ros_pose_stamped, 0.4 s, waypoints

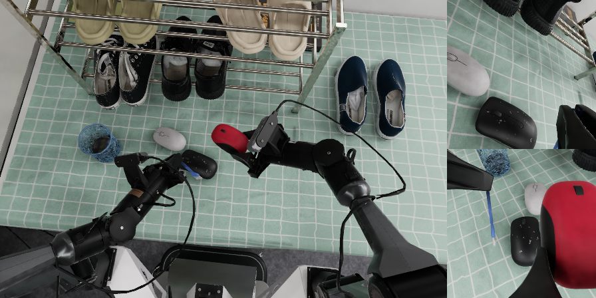R 304 -48 178, 25 76 -59, 91 -40 -13, 54. L 259 106 163, 80 -35 -49, -1 -82 57, 6. Camera 75 -18 869, 30 2 -95, 10 -100 1
right_pose: {position: {x: 0.3042, y: -0.0478, z: 0.1779}, orientation: {x: -0.763, y: -0.464, z: -0.342, w: 0.293}}
right_gripper: {position: 0.0544}
left_pose: {position: {x: 0.2593, y: 0.1064, z: 0.1628}, orientation: {x: 0.854, y: 0.130, z: 0.424, w: 0.271}}
left_gripper: {position: 0.0057}

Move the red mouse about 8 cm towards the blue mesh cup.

right_pose: {position: {x: 0.3692, y: -0.0736, z: 0.0907}, orientation: {x: -0.736, y: -0.602, z: -0.226, w: 0.211}}
right_gripper: {position: 0.0143}
left_pose: {position: {x: 0.3357, y: 0.2196, z: 0.2085}, orientation: {x: 0.896, y: -0.098, z: 0.406, w: 0.149}}
left_gripper: {position: 0.0000}
